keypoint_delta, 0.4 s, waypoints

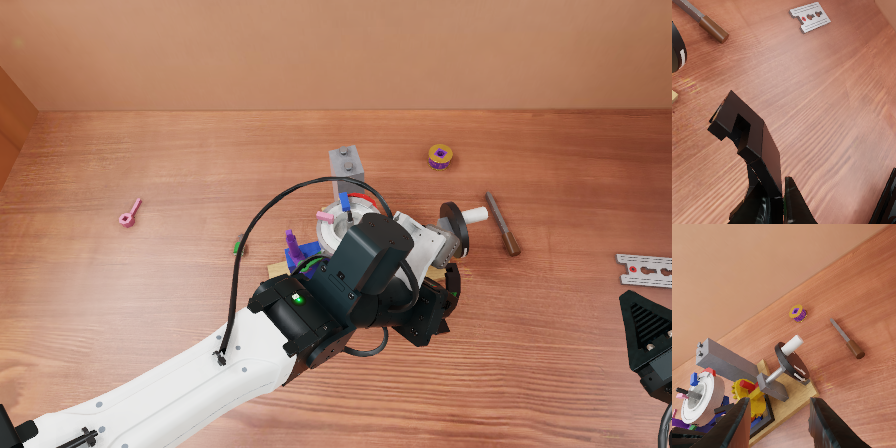R 276 450 148, -16 36 92, 77 63 -11, 29. L 107 559 200, 76 61 22, 58 -48 -66, 6. Camera 754, -5 87 49, 100 6 0

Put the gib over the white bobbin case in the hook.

R457512552420439464390474485 L419462531532389536547390529
